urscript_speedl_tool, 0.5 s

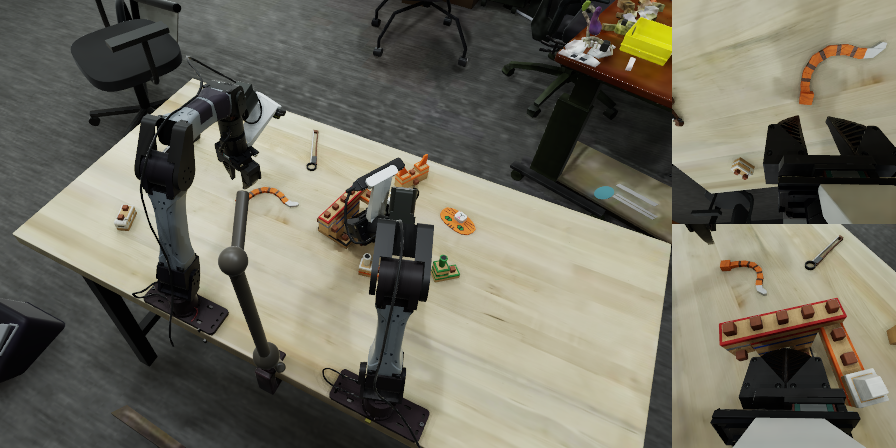R 43 998 828, -52 54 66, 79 1 61, 0. L -243 969 940, -1 100 2, 72 2 -70, 46. Camera 1064, 0 78 63, 100 0 0

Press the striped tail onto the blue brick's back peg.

speedl(in_tool([0.000, -0.001, 0.001, 0.00, 0.00, 0.01]), a=5) # right
rq_move(255) # right
speedl(in_tool([-0.009, 0.027, 0.003, 0.45, 0.19, -0.97]), a=5) # left
rq_move(130) # left
